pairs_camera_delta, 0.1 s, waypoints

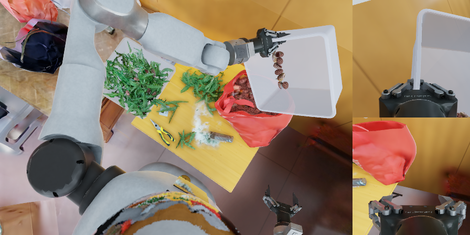R 437 297 1069, 24 -60 76, 96 28 -8, 102. L 376 -273 857, 90 -32 29, 24 93 26, 8. Camera 1234, 0 -25 -97

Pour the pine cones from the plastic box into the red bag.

L: position x=+42 y=-3 z=-7 rotation rx=+8.4 ry=+6.3 rz=+2.4 grip=-8
